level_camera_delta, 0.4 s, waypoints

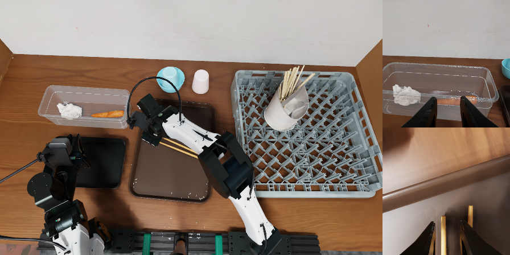R -133 837 363, -38 91 16, 38 -1 92, 19. L -321 652 271, -4 9 99, 100 0 4, 19. Camera 869, 3 90 43, 100 -3 0

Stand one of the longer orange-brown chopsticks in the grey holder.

R503522495496499497501 L500500500500500500500
